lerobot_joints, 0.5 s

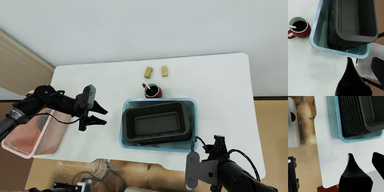R joints -11 50 -29 27 54 -113, 183 -250 292, 35 30 -89, 94 -10 33, 38. L joints -10 99 -67 -40 66 86, 299 114 283, -10 -59 -80, -96 -15 23, 37. Camera 145 -218 880, 35 27 -90, 7 -96 -26
{"right_j1.pos": -11.4, "right_j2.pos": 50.5, "right_j3.pos": -28.8, "right_j4.pos": 27.0, "right_j5.pos": 54.1, "right_j6.pos": -112.6, "right_grip.pos": 38, "left_j1.pos": -9.7, "left_j2.pos": 99.3, "left_j3.pos": -67.2, "left_j4.pos": -40.4, "left_j5.pos": 65.8, "left_j6.pos": 85.6, "left_grip.pos": 37}

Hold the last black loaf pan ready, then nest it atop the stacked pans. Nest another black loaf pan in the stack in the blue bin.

{"right_j1.pos": -11.4, "right_j2.pos": 50.1, "right_j3.pos": -28.5, "right_j4.pos": 27.1, "right_j5.pos": 54.8, "right_j6.pos": -112.6, "right_grip.pos": 38, "left_j1.pos": -9.7, "left_j2.pos": 99.3, "left_j3.pos": -67.2, "left_j4.pos": -40.4, "left_j5.pos": 65.8, "left_j6.pos": 85.6, "left_grip.pos": 38}
